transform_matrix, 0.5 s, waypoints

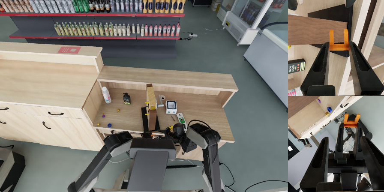R 337 -92 149, 44 74 -51, -60 -18 -78, 41. L 343 -39 113, 74 -42 -52, -63 -15 -77, 24. Camera -59 5 1013, 65 1 -76, 1 -100 0
right matrix: 0.669 -0.602 0.436 0.337 -0.647 -0.184 0.740 -0.092 -0.365 -0.777 -0.513 0.149; gripper: 0.041
left matrix: -0.247 -0.626 0.740 0.343 -0.894 -0.147 -0.423 -0.039 0.373 -0.766 -0.524 0.113; gripper: 0.024

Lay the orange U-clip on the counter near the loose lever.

right matrix: 0.658 -0.612 0.438 0.339 -0.654 -0.178 0.735 -0.080 -0.372 -0.770 -0.517 0.140
left matrix: -0.249 -0.618 0.745 0.345 -0.889 -0.159 -0.429 -0.041 0.383 -0.770 -0.510 0.117; gripper: 0.000
